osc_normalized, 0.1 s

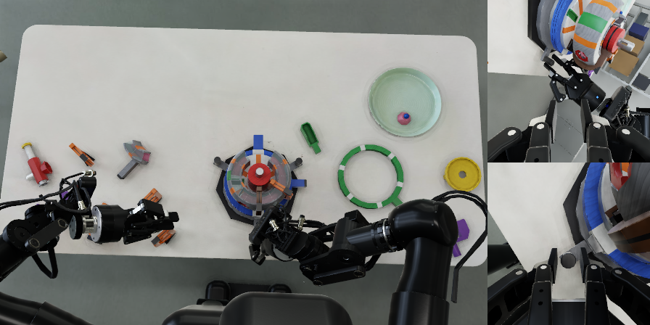R 254 2 47, 23 39 -89, 86 -52 0, 30. L 251 191 211, 14 -83 -54, 48 -42 77, 28. Camera 140 29 1358, 21 1 -98, 5 -100 0

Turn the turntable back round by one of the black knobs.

[0.000, 0.000, 0.000, 0.005, 0.001, -0.004, 0.30, -0.020, 0.020, -0.023, -0.042, 0.074, 0.072, 0.38]
